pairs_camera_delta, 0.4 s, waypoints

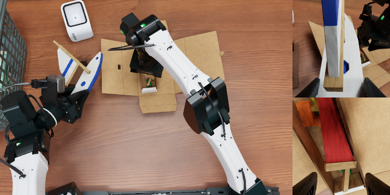R 7 -83 915, 3 34 94, 97 21 -11, 53. L -190 -15 767, 51 -58 64, 85 22 -49, 44. Camera 901, 0 -32 -95

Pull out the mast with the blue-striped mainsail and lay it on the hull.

R: position x=-16 y=-6 z=-84 rotation rx=+14.9 ry=-11.9 rz=-11.2 grip=-7 | L: position x=-1 y=+0 z=+0 rotation rx=+0.0 ry=+0.2 rz=+0.5 grip=-14
